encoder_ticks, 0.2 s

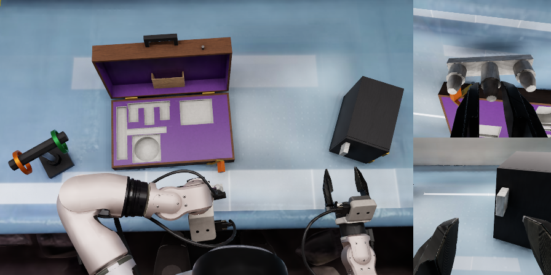R joints 27 -48 8 -10 44 -28 -2, 249 -261 97, 100 6 -8, 6 -100 0, 59. L joints -90 50 -94 -37 18 17 -71, 215 46 80, 22 -2 -97, -16 99 -6, 20. Camera 98 33 940, 27 0 -96, 0 -100 0
2357,1499,2141,1930,2543,1727,2021,59,1024,2621,975,1626,2258,2246,1236,20

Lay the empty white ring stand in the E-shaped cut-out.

2357,1499,2141,1930,2543,1727,2021,60,1036,2658,1017,1608,2232,2298,1264,0
